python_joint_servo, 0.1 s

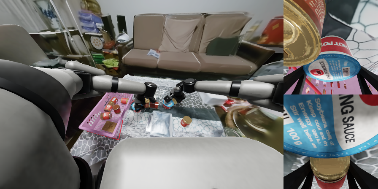R joints -56 52 -72 -104 -33 26 -72, 496 -222 25, 10 -23 -97, 91 41 0, 48. L joints -68 25 -87 -106 -13 82 -73, 426 99 48, -3 31 -95, -100 -8 0, 80. Torso joints 240. Base. Camera 67 55 516, 71 1 -70, 0 -100 -2
right.servo_j([-0.972, 0.903, -1.259, -1.817, -0.570, 0.451, -1.253])
right.gripper.move(0.048)
left.servo_j([-1.178, 0.443, -1.514, -1.851, -0.225, 1.432, -1.269])
left.gripper.move(0.080)
torso.move(0.240)
base.move(0.000, 0.000, 0.000)

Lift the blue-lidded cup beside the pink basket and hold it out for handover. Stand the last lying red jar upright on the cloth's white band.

right.servo_j([-0.987, 0.919, -1.256, -1.837, -0.555, 0.452, -1.262])
right.gripper.move(0.004)
left.servo_j([-1.196, 0.444, -1.520, -1.871, -0.211, 1.451, -1.272])
left.gripper.move(0.040)
base.move(0.000, 0.000, -0.001)
